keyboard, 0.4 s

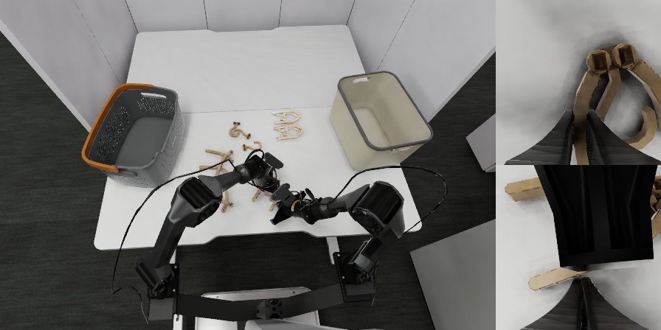R 118 980 361, -37 84 39, 73 0 69, 0. L 61 974 442, 12 98 16, 74 2 -67, 10. Camera 993, 0 88 48, 100 0 0

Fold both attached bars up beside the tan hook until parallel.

R> d7 r7 s6 L> f5 x10
